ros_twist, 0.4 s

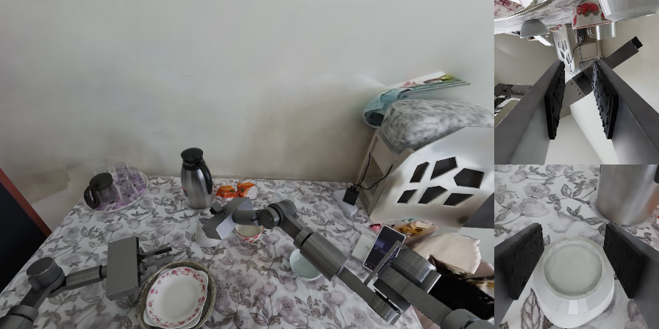R 635 147 112, 50 66 -57, 80 -60 0, 47. L 488 256 102, 35 -94 -2, 93 34 16, 20. Base. Camera 56 1 798, 80 0 -61, 0 -100 0

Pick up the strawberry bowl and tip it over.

right_twist: {linear: {x: -0.004, y: 0.004, z: 0.008}, angular: {x: 0.00, y: -0.01, z: 0.00}}
right_gripper: {position: 0.038}
left_twist: {linear: {x: 0.000, y: 0.000, z: 0.000}, angular: {x: 0.00, y: 0.00, z: 0.00}}
left_gripper: {position: 0.020}
cmd_vel: {linear: {x: 0.000, y: 0.000}, angular: {z: 0.000}}
